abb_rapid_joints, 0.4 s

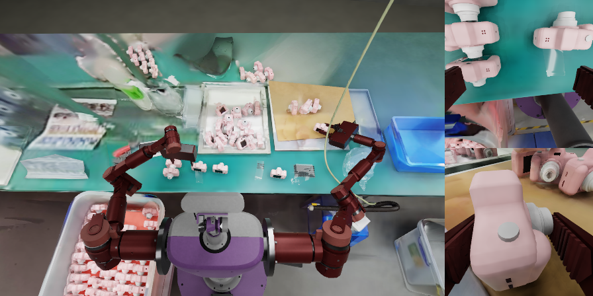R joints 150 -58 -43 -24 43 93 -101, 693 -586 60, 60 69 -40, 76 -65 1, 53. L joints 19 78 -33 -100 -68 119 -67, 437 195 131, 0 -1 -100, -13 -99 1, 92. Camera -113 -39 1284, 48 3 -88, 2 -100 -2
T_ROB_R: MoveAbsJ [149.5,-58.4,-43.0,-24.0,43.1,92.9,-100.6], vmax, fine, tool0;
T_ROB_R: g_MoveTo 53.2;
T_ROB_L: MoveAbsJ [19.3,77.7,-33.4,-99.9,-67.5,118.9,-66.9], vmax, fine, tool0;
T_ROB_L: g_MoveTo 92.0;

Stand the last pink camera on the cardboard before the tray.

T_ROB_R: MoveAbsJ [149.5,-56.2,-42.5,-29.9,43.9,99.3,-96.4], vmax, fine, tool0;
T_ROB_R: g_MoveTo 46.2;
